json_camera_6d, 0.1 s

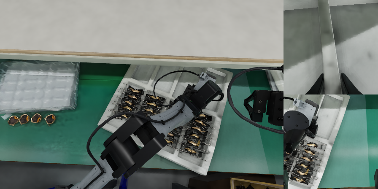R 308 22 407, 4 -9 100, 100 5 -4, 98. L 249 -18 744, 37 -33 87, 87 46 -19, 19. Camera 708, 0 -40 -92
{"right": {"position": [0.308, 0.022, 0.407], "rotation": [0.042, -0.995, -0.092, 0.998, 0.046, -0.036], "gripper": 0.098}, "left": {"position": [0.249, -0.018, 0.744], "rotation": [0.332, -0.826, -0.455, 0.869, 0.455, -0.193], "gripper": 0.019}}

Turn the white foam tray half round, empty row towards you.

{"right": {"position": [0.308, 0.022, 0.407], "rotation": [0.042, -0.995, -0.092, 0.998, 0.046, -0.036], "gripper": 0.098}, "left": {"position": [0.276, -0.002, 0.706], "rotation": [0.433, -0.747, -0.505, 0.761, 0.603, -0.239], "gripper": 0.000}}
